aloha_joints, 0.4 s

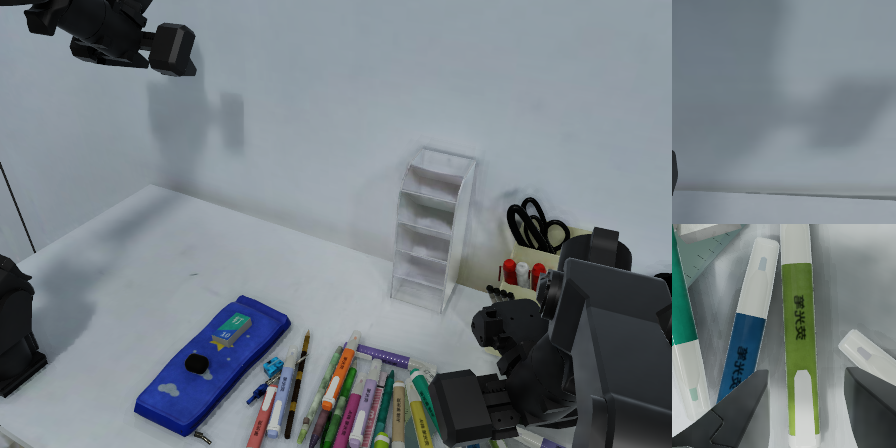R joints 3 51 29 -51 -12 -33, 170 -263 58, 28 23 -93, 62 -79 -1, 25. L joints 0 70 75 -43 1 -1, 358 311 290, 78 -1 -63, 0 -100 2, 86. Camera -221 -263 536, 74 38 -56, 45 -89 0
[0.008, 1.227, 1.304, -0.755, 0.022, -0.011, 1.00, 0.061, 0.893, 0.505, -0.884, -0.210, -0.568, 0.29]

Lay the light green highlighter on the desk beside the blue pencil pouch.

[0.008, 1.227, 1.304, -0.755, 0.022, -0.011, 1.00, 0.049, 0.907, 0.462, -0.832, -0.216, -0.585, 0.30]
